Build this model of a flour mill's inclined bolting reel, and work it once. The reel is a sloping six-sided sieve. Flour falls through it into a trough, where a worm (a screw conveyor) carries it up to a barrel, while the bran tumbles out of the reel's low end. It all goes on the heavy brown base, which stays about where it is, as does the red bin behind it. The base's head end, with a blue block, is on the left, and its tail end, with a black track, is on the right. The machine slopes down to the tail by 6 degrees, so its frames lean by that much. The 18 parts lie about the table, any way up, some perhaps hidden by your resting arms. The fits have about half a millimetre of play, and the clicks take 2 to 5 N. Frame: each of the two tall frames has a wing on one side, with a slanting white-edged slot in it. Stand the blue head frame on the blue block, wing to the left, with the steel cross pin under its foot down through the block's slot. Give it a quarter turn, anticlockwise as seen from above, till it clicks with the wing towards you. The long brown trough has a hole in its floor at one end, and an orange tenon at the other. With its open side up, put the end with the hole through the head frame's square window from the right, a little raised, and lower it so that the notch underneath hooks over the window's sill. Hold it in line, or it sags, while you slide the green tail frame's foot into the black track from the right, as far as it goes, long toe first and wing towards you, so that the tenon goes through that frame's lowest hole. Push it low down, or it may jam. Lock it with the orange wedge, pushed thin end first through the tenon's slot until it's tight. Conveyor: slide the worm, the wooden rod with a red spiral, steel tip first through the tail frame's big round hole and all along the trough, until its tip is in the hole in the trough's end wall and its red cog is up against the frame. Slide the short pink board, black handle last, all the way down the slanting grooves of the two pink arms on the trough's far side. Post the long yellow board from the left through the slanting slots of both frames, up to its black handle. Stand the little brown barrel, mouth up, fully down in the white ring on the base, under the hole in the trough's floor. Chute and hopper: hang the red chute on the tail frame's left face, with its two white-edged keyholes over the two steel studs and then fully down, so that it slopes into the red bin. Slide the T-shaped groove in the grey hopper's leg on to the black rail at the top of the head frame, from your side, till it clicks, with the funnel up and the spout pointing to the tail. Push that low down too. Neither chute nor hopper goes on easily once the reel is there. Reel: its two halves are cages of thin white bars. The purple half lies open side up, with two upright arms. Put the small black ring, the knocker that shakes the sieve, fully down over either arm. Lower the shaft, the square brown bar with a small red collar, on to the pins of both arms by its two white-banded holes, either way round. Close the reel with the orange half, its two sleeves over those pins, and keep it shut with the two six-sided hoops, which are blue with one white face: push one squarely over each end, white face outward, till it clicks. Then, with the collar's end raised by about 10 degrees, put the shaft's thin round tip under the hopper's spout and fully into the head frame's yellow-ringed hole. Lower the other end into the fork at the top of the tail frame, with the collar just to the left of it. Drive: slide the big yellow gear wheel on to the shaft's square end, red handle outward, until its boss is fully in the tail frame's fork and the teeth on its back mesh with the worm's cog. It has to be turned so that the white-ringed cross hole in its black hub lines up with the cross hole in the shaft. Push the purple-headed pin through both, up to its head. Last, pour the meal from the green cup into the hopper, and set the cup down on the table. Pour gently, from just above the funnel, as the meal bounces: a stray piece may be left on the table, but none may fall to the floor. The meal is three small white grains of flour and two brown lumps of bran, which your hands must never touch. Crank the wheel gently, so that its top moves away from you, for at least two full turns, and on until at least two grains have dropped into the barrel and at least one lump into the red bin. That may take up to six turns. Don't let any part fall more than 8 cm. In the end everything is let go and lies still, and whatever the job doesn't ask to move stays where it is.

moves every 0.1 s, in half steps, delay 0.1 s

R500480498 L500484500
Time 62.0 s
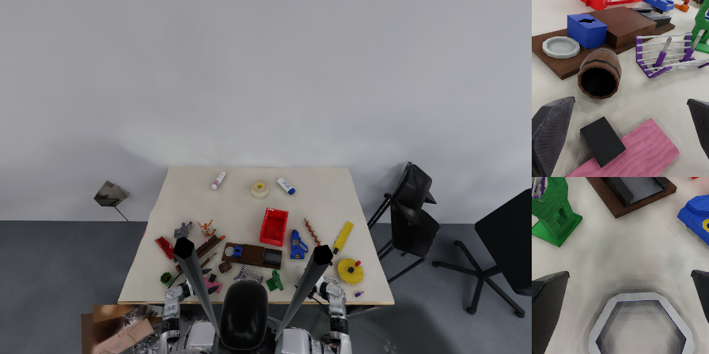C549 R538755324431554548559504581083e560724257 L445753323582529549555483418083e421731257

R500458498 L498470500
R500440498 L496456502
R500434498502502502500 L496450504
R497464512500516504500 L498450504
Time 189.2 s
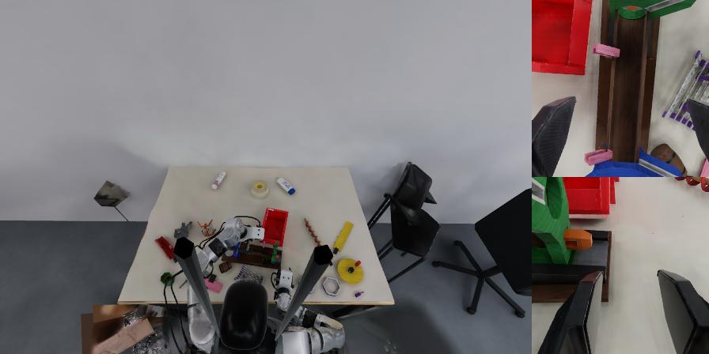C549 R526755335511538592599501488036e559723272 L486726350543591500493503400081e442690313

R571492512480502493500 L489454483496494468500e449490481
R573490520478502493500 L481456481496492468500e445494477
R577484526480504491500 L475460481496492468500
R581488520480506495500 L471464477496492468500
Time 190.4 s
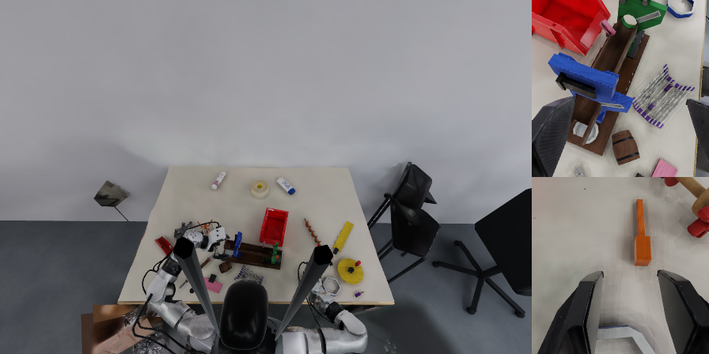C549 R554759336514565575599499483036e568703269 L461716340572568514526492404081e414690291

R522498499500506496500 L438496465499478488500
R522498499500506496500 L436494469505480490500
R524498501500506494500 L439492473509484490500
R518498501500506496500e500506494 L438494493521486483500
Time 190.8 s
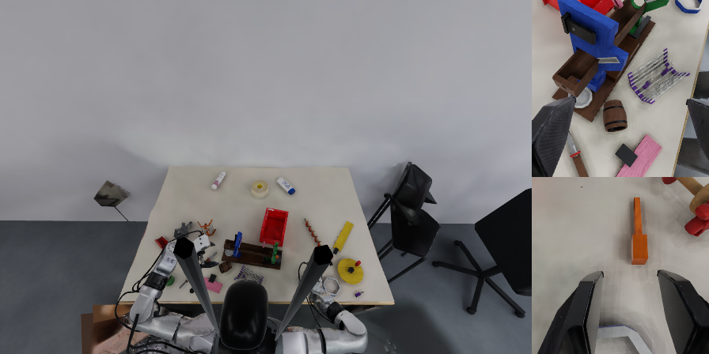C549 R555759336514565575598498483036e568703269 L448717333572566524539491408081e410686278

R512498501e500506494 L432498509529486474500
R504496504 L453496516525488479500
R500494504 L448500511523486479500
L444508503517484479500
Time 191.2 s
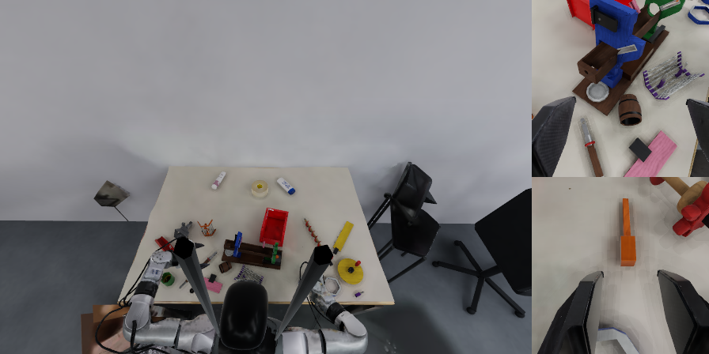C549 R556759336516565574598497481036e568703269 L440717334577553536543498410081e410683273

L436512501517482481500
L448512499513484483500
L460516496509486486500
L466520494505488488500
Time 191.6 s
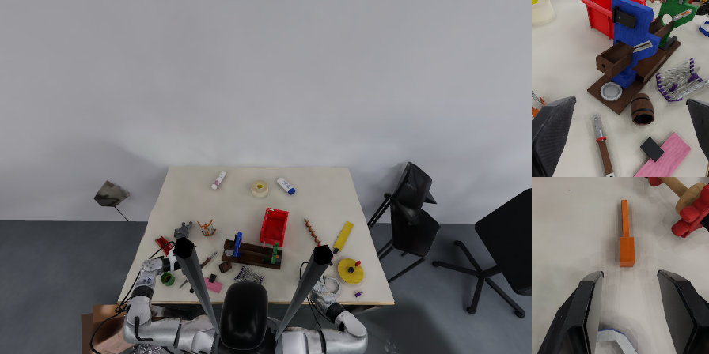C549 R557759336517565575598497481036e568703269 L432720334579541546551499414081e410684273

L470516494505490490500
L472514493504492494500
L474512495504492494500
L476512495502492496500
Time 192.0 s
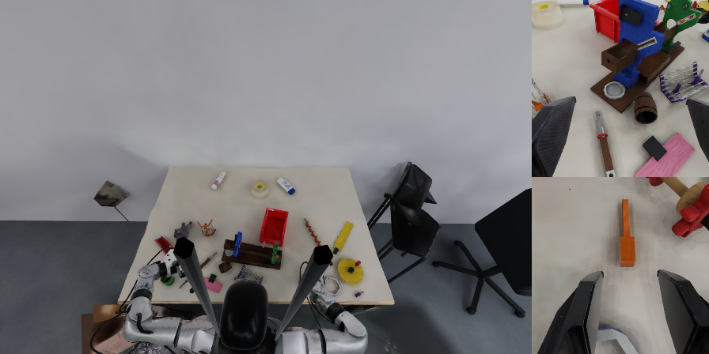C549 R556759336517565574598497481036e568703269 L429722333579535549553499415081e409686274

L476512495502492496500
L476512495502492496500
L480510495502492496500
L484506497500494500500
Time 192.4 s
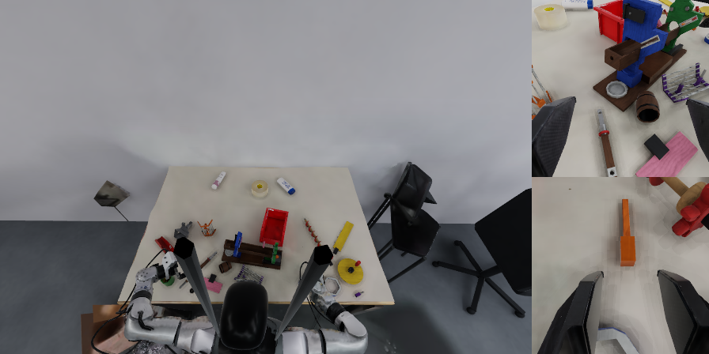C549 R556759336516565574598497481036e568703269 L427724332580531552555498416081e409687274

L488504497
L488504499
L488504499
L488504497
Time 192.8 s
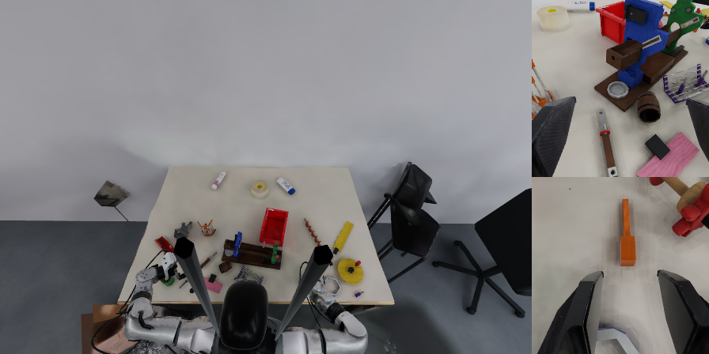C549 R556759336516565574598497481036e568703269 L426724332579532552556499417081e409688274

L492502498
L494500500
hold
hold
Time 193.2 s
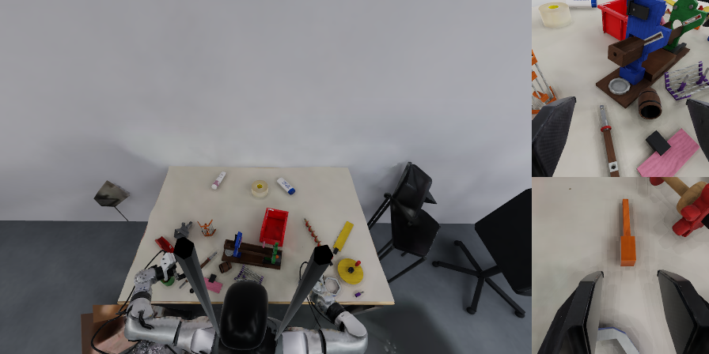C549 R556759336516565574598497481036e568703269 L425724332578532553557498418081e409688274

hold
hold
R505512514500498500500
R507524528500496500500
R512530533
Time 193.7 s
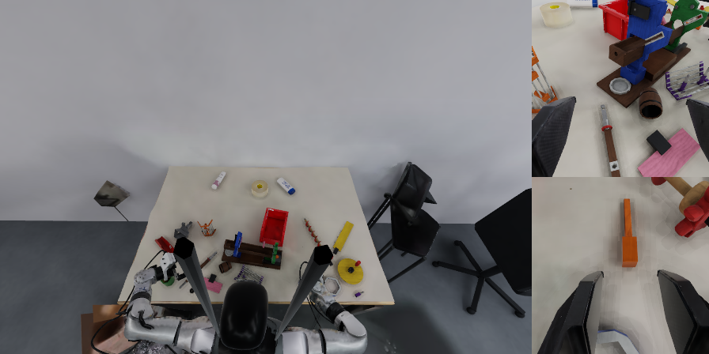C549 R556760338515564575598499482036e568705270 L425724332578532553557498418081e409688274

R515532527
R513526521
R511520517
R507512510
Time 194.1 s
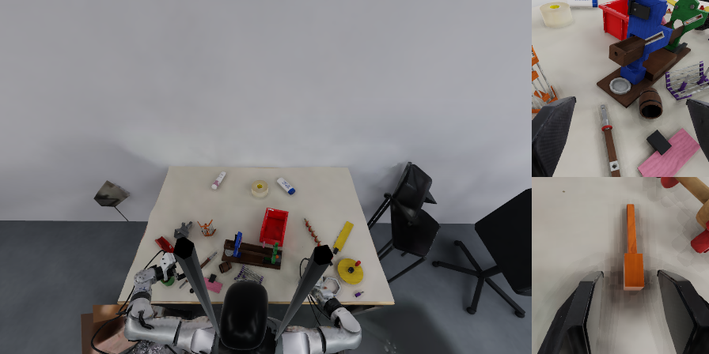C549 R558764343515564575598498482036e566709272 L425724332578532553557498418081e409688274

R504508502
R502506496496500500464
R502506496496500500464
R500508496496498500477
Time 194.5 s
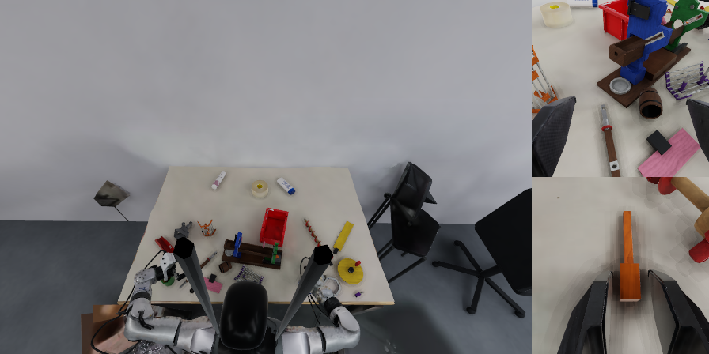C549 R558764344516564576598497482012e566710273 L425724332578532553557498418081e409688274

R498506496496498500489
R498508496496498500489
R500506496496500500489
R500496496
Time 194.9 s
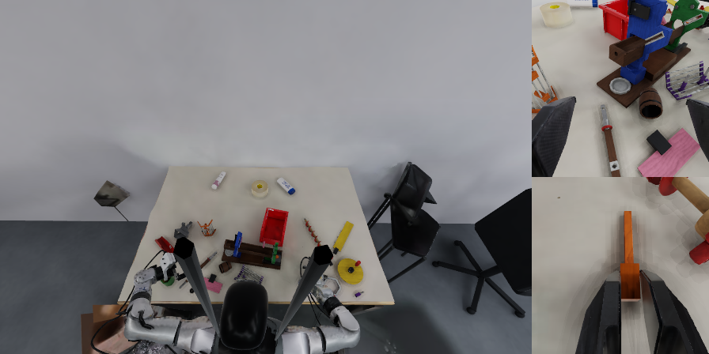C549 R558764344515564575598497483012e566710273 L425724332578532553557498418081e409688274

R500486496
R500472496
R500458502
R500462508
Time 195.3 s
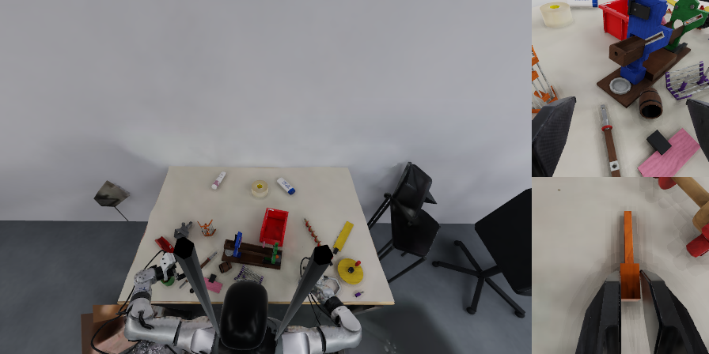C549 R558762342515567573599496483012e567708273 L425724332578532553557498418081e409688274

R499474510506500502490
R499484510506500502490
R501484510506502500490
R503484510506502500490
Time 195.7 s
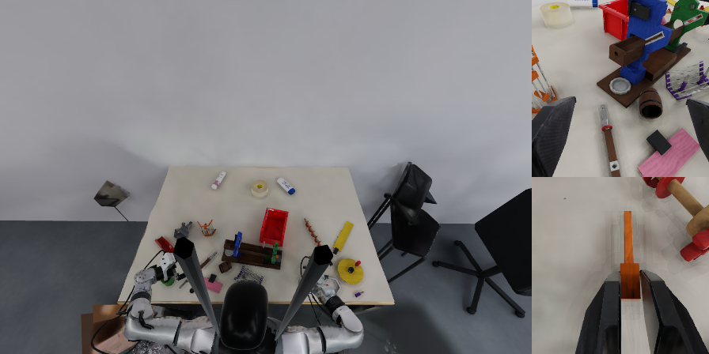C549 R558761342514567573599497484012e567706273 L425724332578532553557498418081e409688274

R503486510506502500490
R502488508
R502490506
R500494504
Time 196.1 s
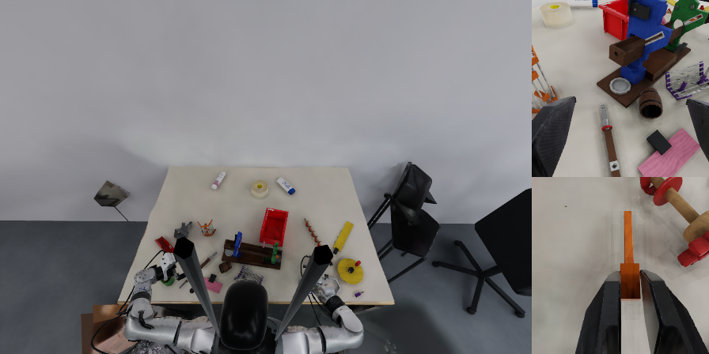C549 R558759343515565574598497483012e567706273 L425724332578532553557498418081e409688274

hold
hold
hold
hold
R482476497510492497490 L521494513506510502460
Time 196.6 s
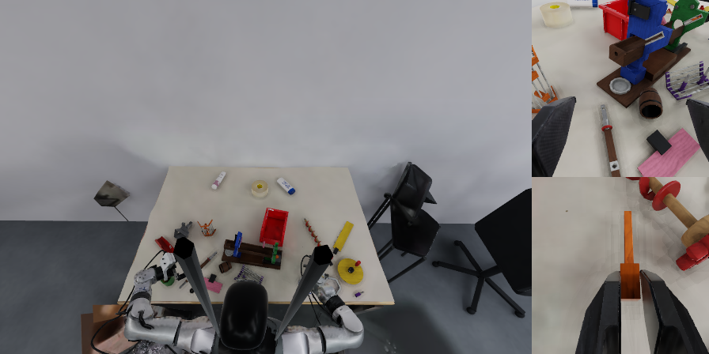C549 R558759343515565575598497483012e567705272 L425724332578532553557498418081e409688275

R464450496518484495490 L543488526512520505460
R458442496522482495490 L552488529514524507460
R450440495524480497490 L551490525512524509472
R445442489522480499490 L549488524512526509485
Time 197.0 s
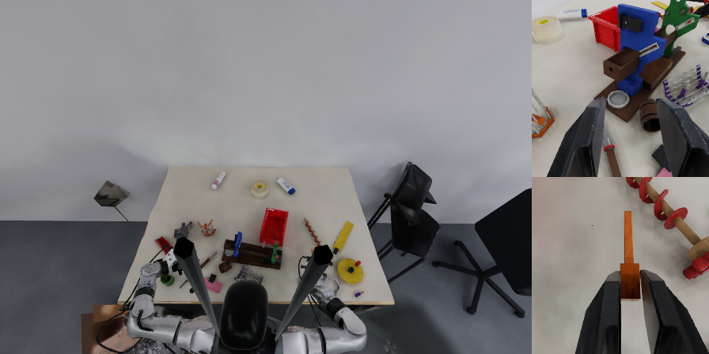C549 R552751343509556582600497491012e568702270 L432722336583530546547506412026e409690277

R441440487522478499490 L551486523515526511495
R437442485522478499490 L551488517513526511500
R435446479522476499490 L549486514513526513500
R433446477522476499490 L551486511515526513500
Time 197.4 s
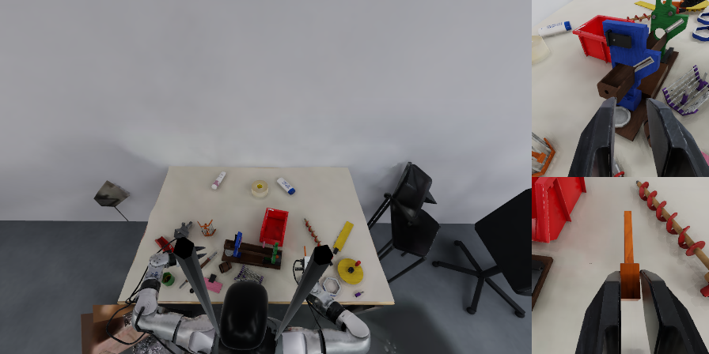C549 R542741340499545589600496503012e569698268 L440720340587533536532516407021e410692281

R453464484514484499490 L534490506510518509500
R451466482516482499490 L536492502510520509500
R447464479518480495490 L544490500511526511500
R447462479520480495490 L546488500513528511500
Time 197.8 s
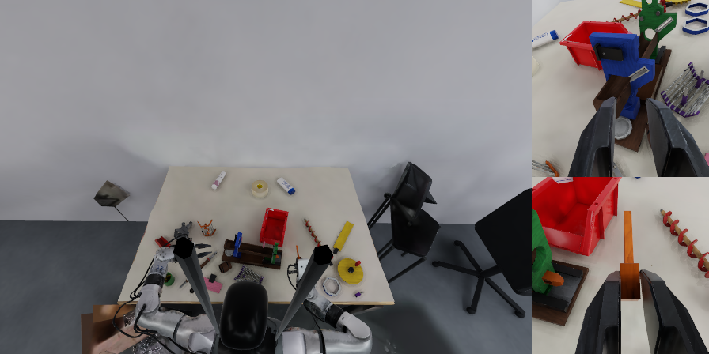C549 R533733338489536593599494514012e569696267 L446718341589536527520523405021e411693284

R453470486523482489490 L548492494513530515500
R460478494527482481490 L552492489515534517500
R456480496533480480490 L559494485519540519500
R454480494535480480490 L561496483521540519500
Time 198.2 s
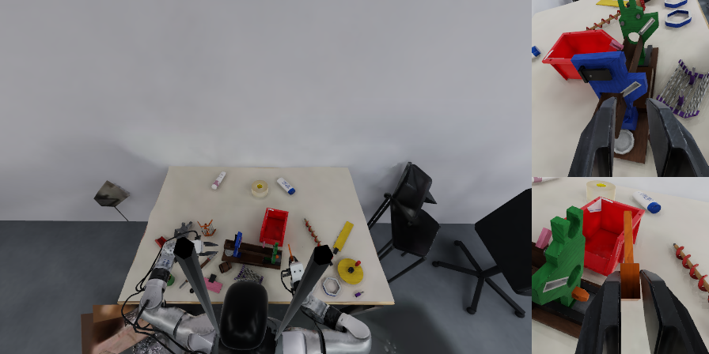C549 R525727337481521596596483522012e569699268 L453717340589543514501531405021e412694288

R451478486535478488490 L561498481523540521500
R449478481536476490490 L561496479525540521500
R438488471534472494490 L561500477527540519500
R428498466530468494490 L559500475527540517500
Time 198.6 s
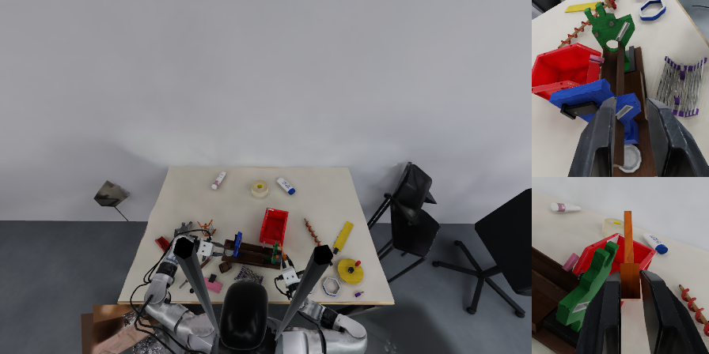C549 R517722335469500595591472530012e568706268 L462718337585552501477540412021e414694292

R426526468519470487490 L555500477527538515500
R427546474513474477490 L551500481527534513500
R435554479507480476490 L543500486523528511500
R441564485501484472490 L542502490523528511500
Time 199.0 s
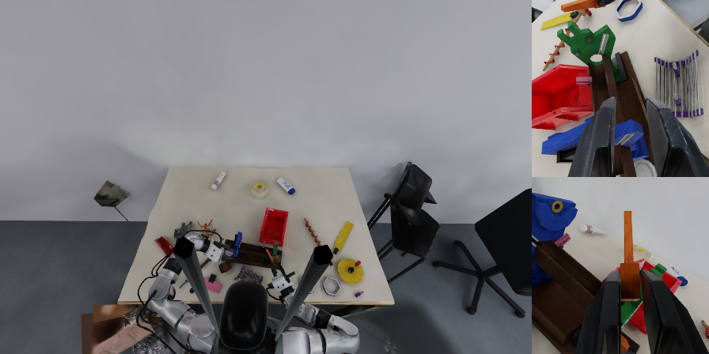C549 R505725332455492589583461539012e564715270 L469720334580559493458547423021e417695296

R443570489496488468490 L542504492523528511500
R446572493496490468490e469548514 L542506494523528511500
R464552492495492478490e478532503 L544510500523528515500
R484528491495496490490 L546512504523528515500
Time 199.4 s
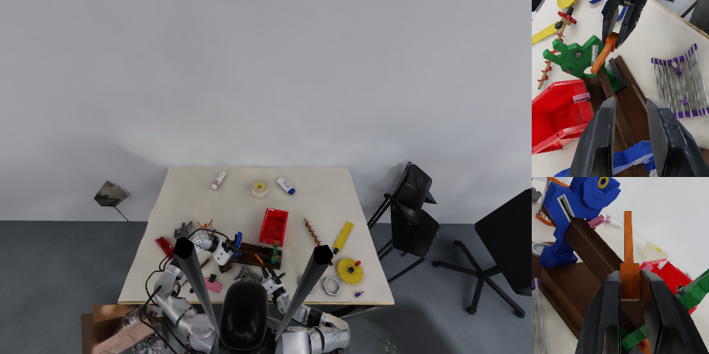C549 R496735332449500586574448543012e561721273 L475722333574566488444552435021e420695300

R493512490 L540512506521524515500
R493506490 L530510506519518513500
R491504490 L526506505516516509500
R491504490 L526504505514514507500
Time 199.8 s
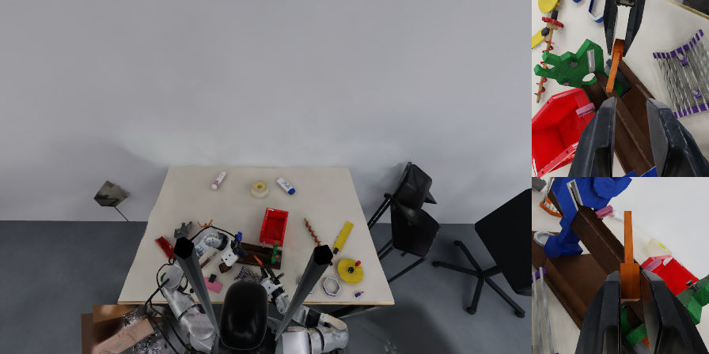C549 R496736332449501586573447544012e560723272 L480725334568572486434552446021e424696304

R494502492 L524502505512512505500
R494504492 L524500505512512507500
R496502494 L524500505512512505500
L524500505512512505500
